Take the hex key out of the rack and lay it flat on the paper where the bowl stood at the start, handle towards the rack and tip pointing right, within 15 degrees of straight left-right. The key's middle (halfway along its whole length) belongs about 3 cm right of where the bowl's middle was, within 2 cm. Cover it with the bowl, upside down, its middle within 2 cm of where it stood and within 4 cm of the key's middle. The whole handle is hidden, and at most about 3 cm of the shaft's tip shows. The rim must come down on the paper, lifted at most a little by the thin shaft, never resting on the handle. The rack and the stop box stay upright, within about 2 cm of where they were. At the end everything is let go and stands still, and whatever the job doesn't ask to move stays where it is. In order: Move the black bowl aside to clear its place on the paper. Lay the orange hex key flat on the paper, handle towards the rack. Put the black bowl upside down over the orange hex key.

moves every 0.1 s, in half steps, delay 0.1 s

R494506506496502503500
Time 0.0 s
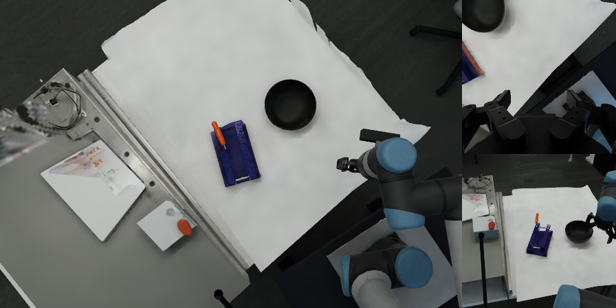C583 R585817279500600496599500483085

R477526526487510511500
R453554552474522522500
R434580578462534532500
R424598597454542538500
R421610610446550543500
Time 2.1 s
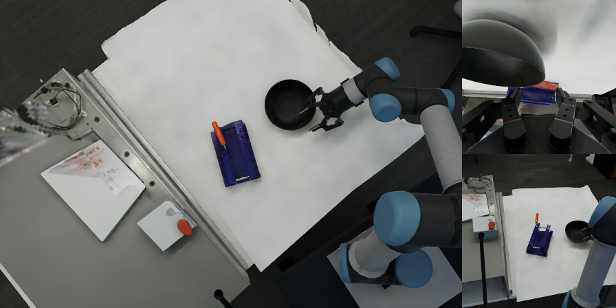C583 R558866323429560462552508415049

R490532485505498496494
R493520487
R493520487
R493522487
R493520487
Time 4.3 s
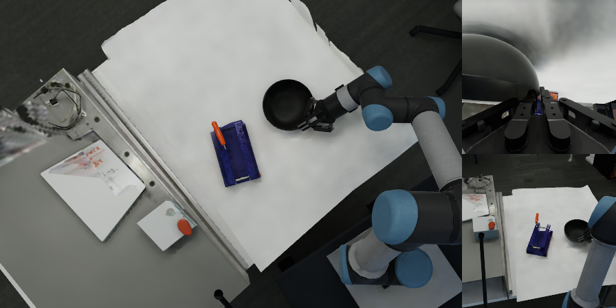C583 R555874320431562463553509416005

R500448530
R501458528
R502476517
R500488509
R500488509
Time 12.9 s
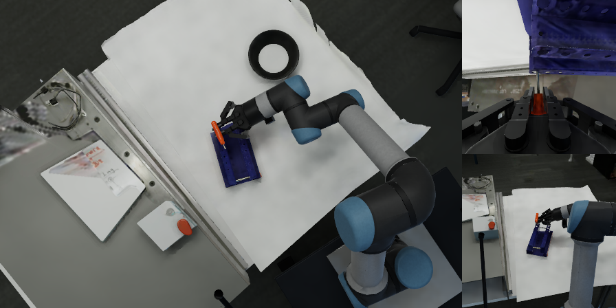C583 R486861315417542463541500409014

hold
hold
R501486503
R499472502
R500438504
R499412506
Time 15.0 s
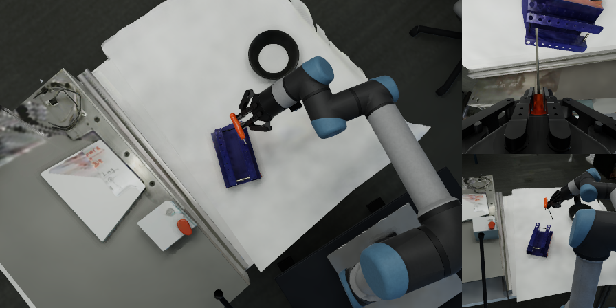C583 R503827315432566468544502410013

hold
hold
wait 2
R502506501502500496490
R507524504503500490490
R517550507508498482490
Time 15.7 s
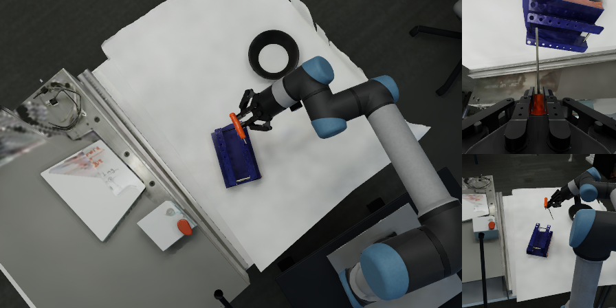C583 R503827315433567469544502410013

R527578513513496473490
R537602516515494465490
R548620520517492457490
R557630525520492452490
R566630530524492449490
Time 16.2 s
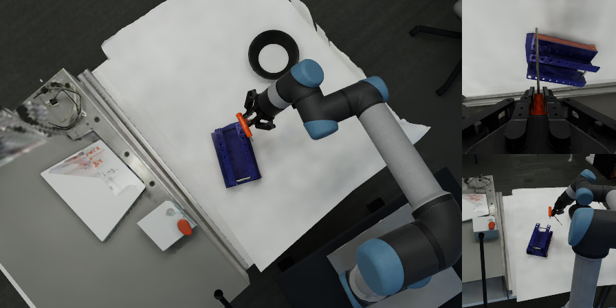C583 R511845320453585477548502412013

R573626533525494447490
R580616537525494446490
R581604540525494446490
R578590541526494448490
R575576539525496450490
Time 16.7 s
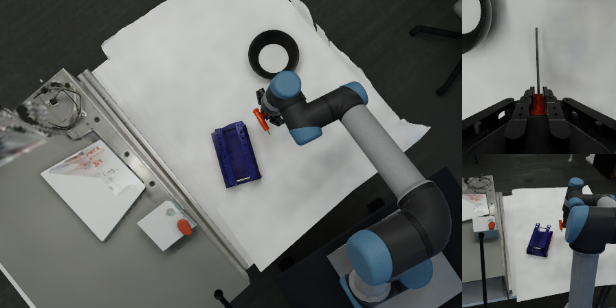C583 R527868331493600497553501415013

R568560535525498454490
R560548528522498460490
R548536520517498468490
R537530511511498476490
R523522504506498485490
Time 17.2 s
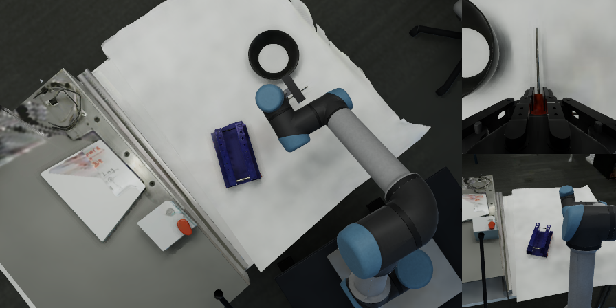C583 R540876340523596517554502416013

R514520496500498491490
R508518490
R505518487
R504516489
R503516490
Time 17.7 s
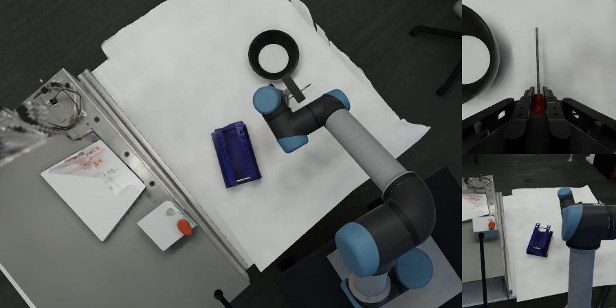C583 R542877341527594519555501417013

R503510495
R502506496
R502502496
hold
hold
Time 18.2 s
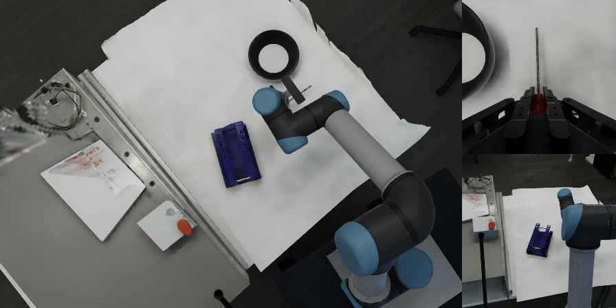C583 R542879340528594518555500417013

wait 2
R500510500
R500520500
R500526500
R500524500
R500520500
R500518500
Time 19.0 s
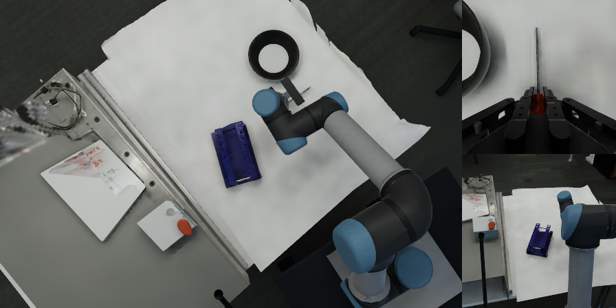C583 R542883340528594518555500417013

R500512500
R500510500
R500506500500500500525
R499504502500500500525
R499502502500500500525
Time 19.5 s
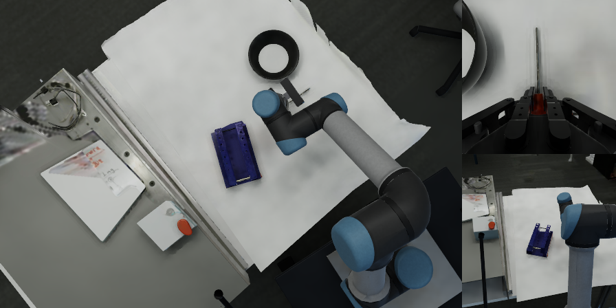C583 R542885340528594518555499417018

R499502502500500500516
hold
hold
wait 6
R496470500
R494442499
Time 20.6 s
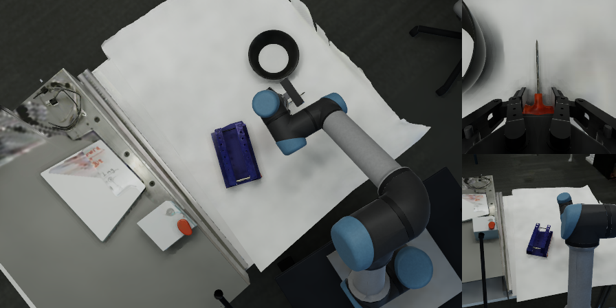C583 R542885340528594518555499417038

R495406502495500513500
R498390508488500525500
R505378523482500536500
R512380536480500537500
R517396548479500539500
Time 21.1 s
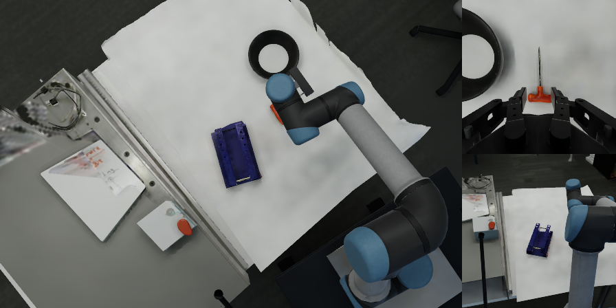C583 R542865342514599509555500417038

R516410550478500540500
R509446533487500527500
R505472516496500511500
R501494503
R502494501
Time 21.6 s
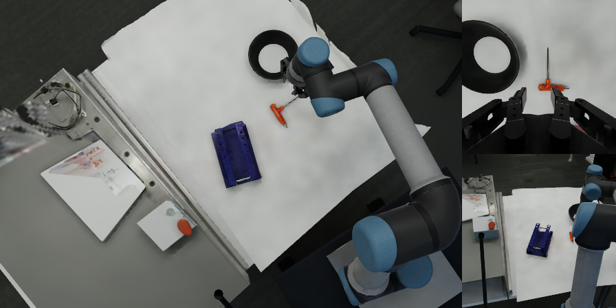C583 R544852349493600498555502417038

R500494500
R500494500
R500496500
R500496500
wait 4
R500504500496500503500
R499516502488496509500
R497534505475492520500
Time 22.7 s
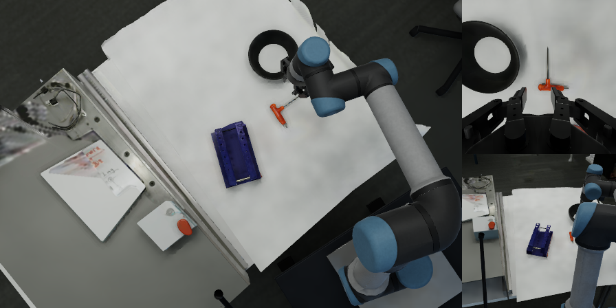C583 R544852349492600497555502417038

R496548511464490533500
R497552519458492543500
R499546527458494552500
R502538538460498556500
R504528550465504559500
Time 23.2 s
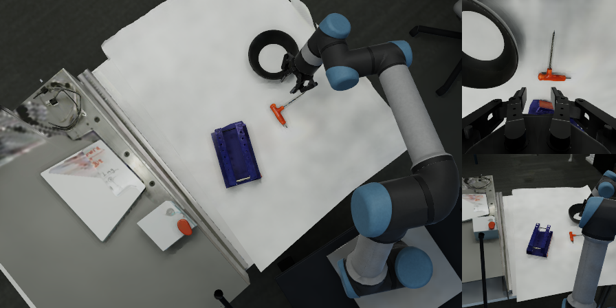C583 R544860352464588468561497421038

R508518559473510558500
R513512560480514553500
R516508554487514541500
R512508536491510525500
R506508517495504509500
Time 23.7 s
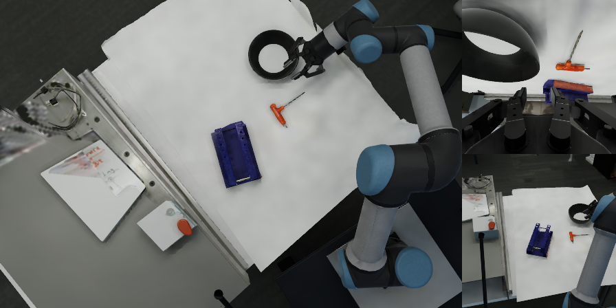C583 R545862364431560459554506416038

R503508504
R504508502
R502508501
R502508501
R500508500
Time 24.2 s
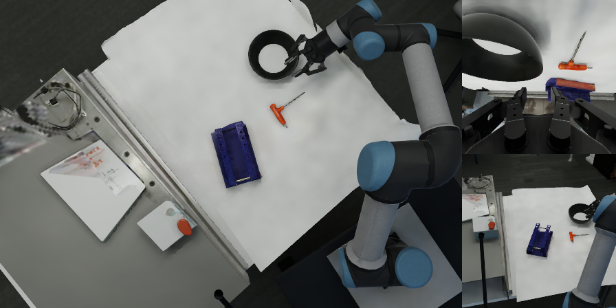C583 R546862365429558459553506415038

R500506500
R500504500
hold
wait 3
R496510498502500501500
R493518496504500500500
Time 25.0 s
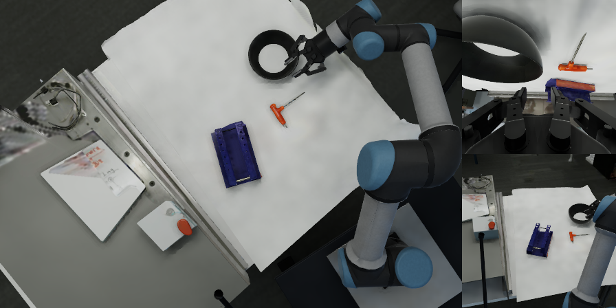C583 R546863366429558459553506415038

R489528494505500498500
R489530491505500496500
R488530489504500497500
R489530487504500497500
R492528486
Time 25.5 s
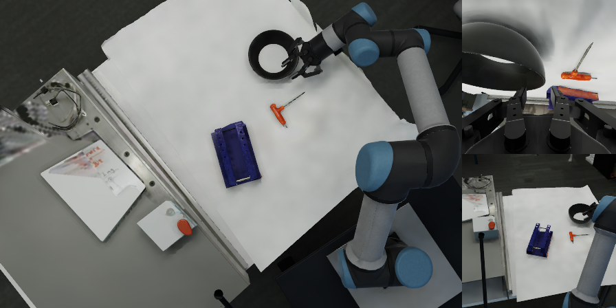C583 R544869365430560462553509416038

R492528486
R493522487
R492522489
R494514490497500501462
R497510489497500501462
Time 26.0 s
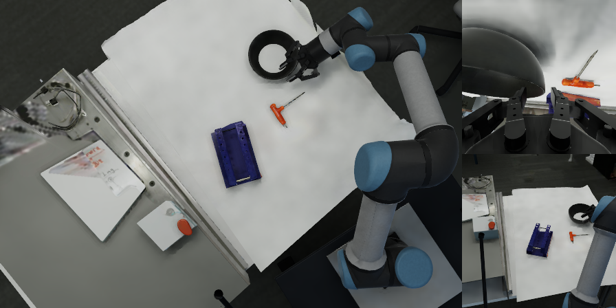C583 R543873365430561463553510416038

R499506490497502501462
R499506490497502501477
R498504492497500501493
R499502493498500499495
R500502496498500499495
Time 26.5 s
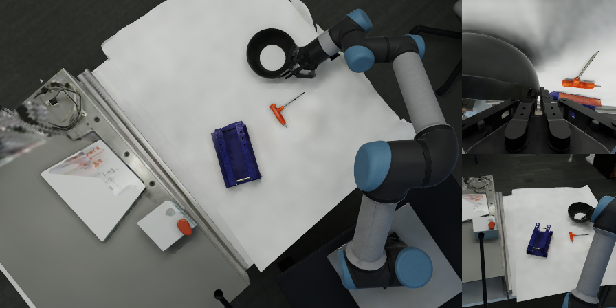C583 R542874364430561463553509416005

R499500497500500500495
hold
hold
hold
hold
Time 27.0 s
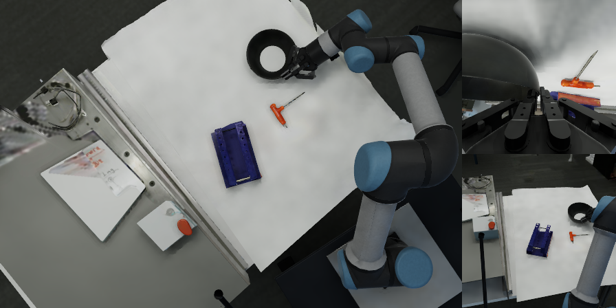C583 R542874363430561463553509416005

R499484497493502496495
R500466496488504493495
R498440492475508486495
R498424492469510481495
R495414493464512478495
R495414493464512478495
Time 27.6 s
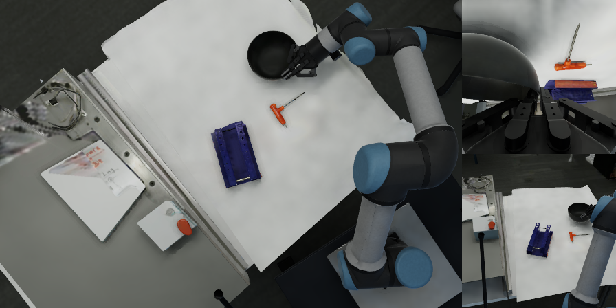C583 R542865361433560455548489413005

R495428493463512480495
R496446491463512480495
R496460491463510480495
R496464491462510477495
R495468493462512477495
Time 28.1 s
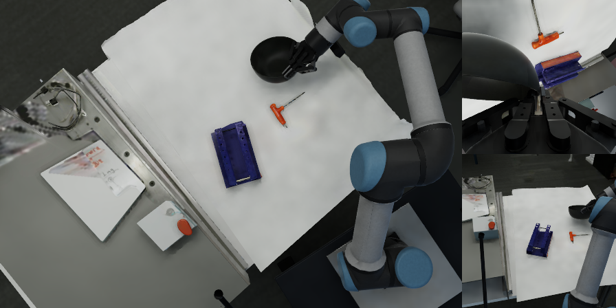C583 R541852358439555443536456418005

R496468491462512477495
R496470491463512480495
R496474491461512479495
R495478493461512479495
R495480493462512477495
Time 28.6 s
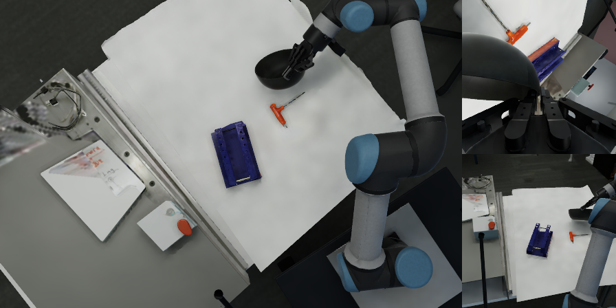C583 R541845355442546433518427434005

R496484491463512480495
R496486491461512479495
R496492495475506486495
R497496501490502492495
hold
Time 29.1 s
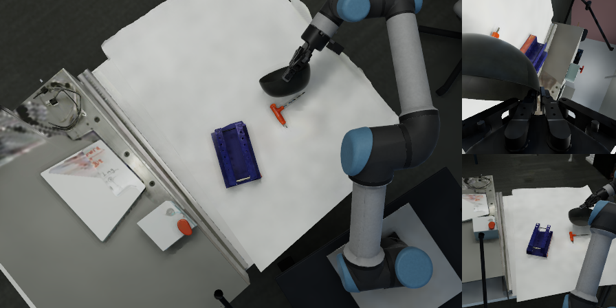C583 R540842352443536426502411455005

R500498504
hold
hold
hold
hold
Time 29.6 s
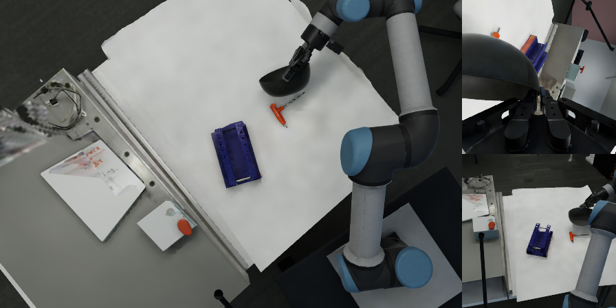C583 R540842353443537427502411454005

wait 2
R499498497488504493495
R498496492474508486495
R497494489463512480495
R497494489461512479495
R497494489461512479495
R497496489463512480495
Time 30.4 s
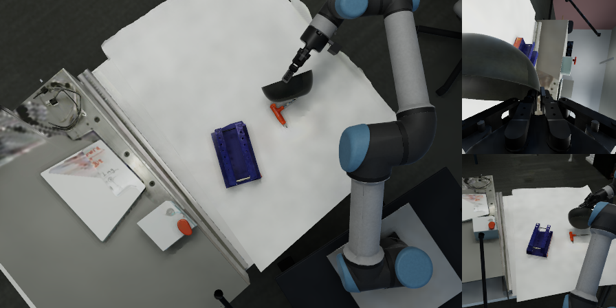C583 R539841351442527423488404475005

R497500489463512480495
R497502489462512481495
R498510487461512480495
R498512487461512480495
R498520487460512478495
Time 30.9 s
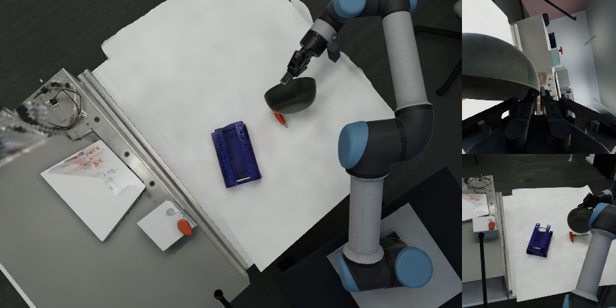C583 R538840348438514423472404505005

R498522487460512478495
R498528487460512478495
R498530487461512480495
R500532488461510480495
R500534488462510481495
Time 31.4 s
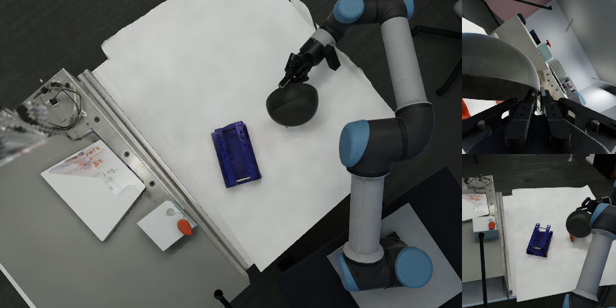C583 R537845346432503426458416535005

R501526489473508487495
R500528491478508490495
R500528491481506489495
R499532490477506487495
R500528491481506489495
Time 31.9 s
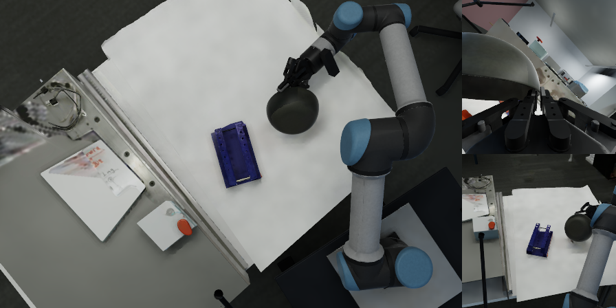C583 R537851344428496431453430553005

R501526494487504495495
R502528496494502499495
R502530496
R502530496
R502524496
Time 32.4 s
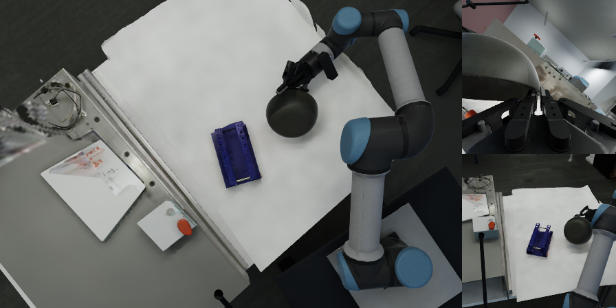C583 R536857344426494433452435559005

R502520496
R502516496
R502514496
R502510496498500499514
R502508496498500499509
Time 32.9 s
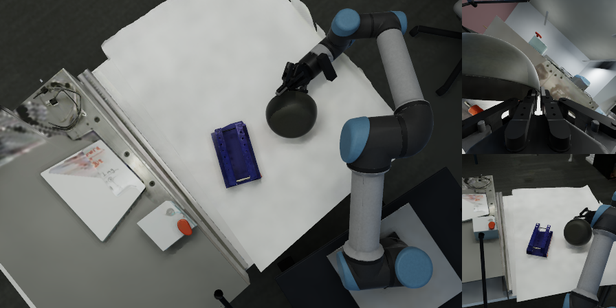C583 R536860344426494433452435559005

R501506494498500499509
R501504494
R503504495
hold
hold
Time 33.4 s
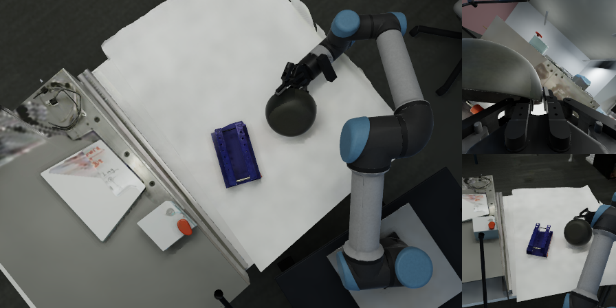C583 R537861344426494433452435559014

hold
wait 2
R498508508508496490505
R498516517515492481505
R498516517515492481500
R498514517515492481506
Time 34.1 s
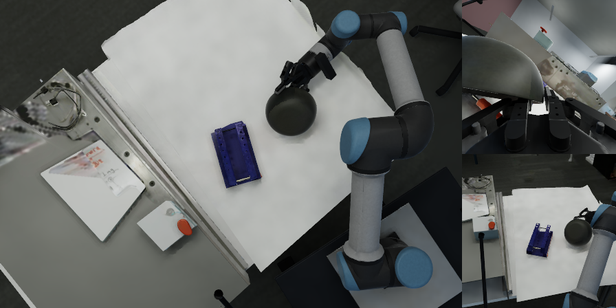C583 R537863345428502431446436555019

R496516520516492479505
R495518522517492477505
R496516523518492480505
R496518523519490478505
R495518525520490477505
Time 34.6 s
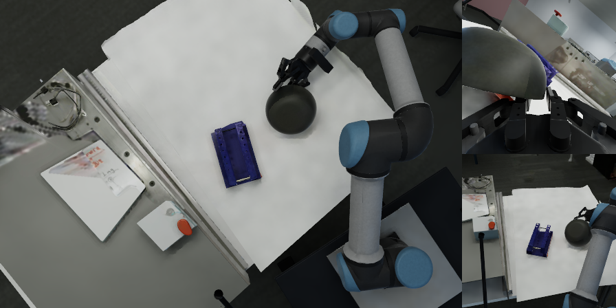C583 R536868349434521428433441544027

R494520524520490477506
R494518524519490478506
R494520524519490478506
R494520524519490478505
R495524522517492477505
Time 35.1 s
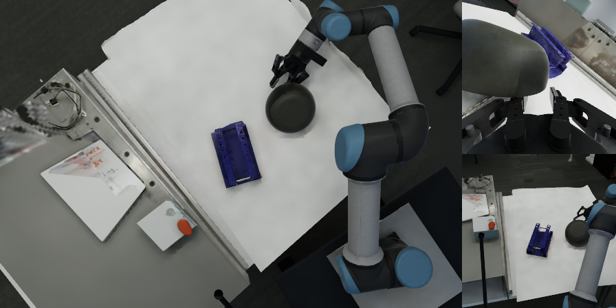C583 R536874353446542427419449531035

R496520520515492481500
R496522520515492481500
R493524521515492481500
R493520517513494484500
R494516515509496489505
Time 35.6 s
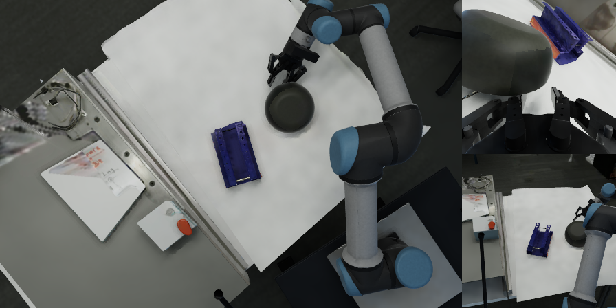C583 R536880357458558430411460521040

R495514513508496490505
R493512521510498490505
R491506529515498490500
R490502535516500493500
R487502536516498493500
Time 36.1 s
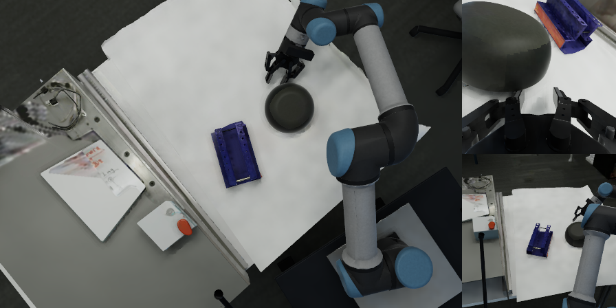C583 R535882361465566434407467516045

R487502536509500496500
R487502536505498498500
R498480529502500501523
R509458521502500501523
R528426515507508495540
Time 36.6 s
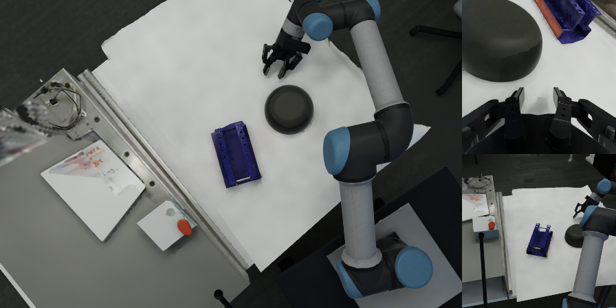C583 R534881367467570437406468514051

R540406515516516493528
R546400512520522488517
R545412509520522488505
R529448505514512492500
R512476502506504497500
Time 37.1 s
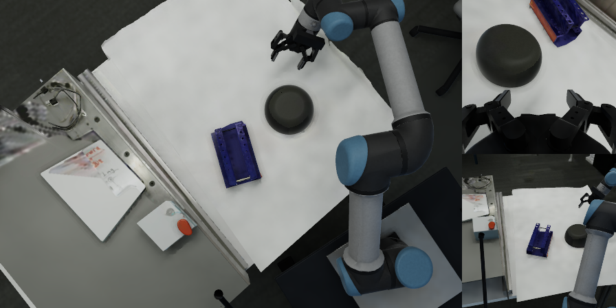C583 R542862369465579450407473523085

hold
hold
hold
hold
hold
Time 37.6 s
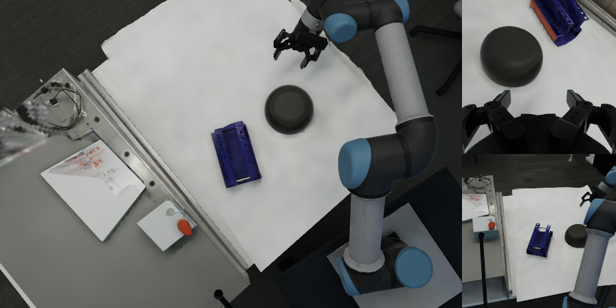C583 R543861369465580451407473523085

hold
hold
hold
hold
hold
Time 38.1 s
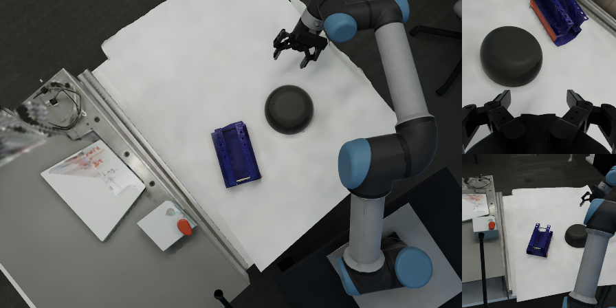C583 R543861369465580451406473523085

hold
hold
hold
hold
hold
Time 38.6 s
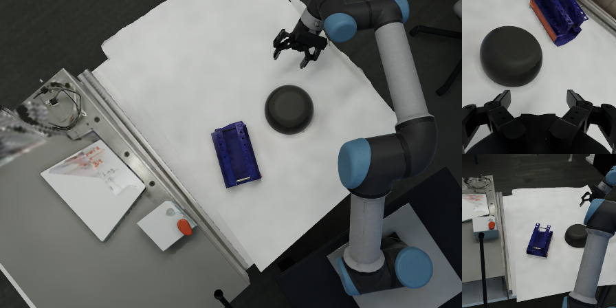C583 R543861369465580451406473523085

done
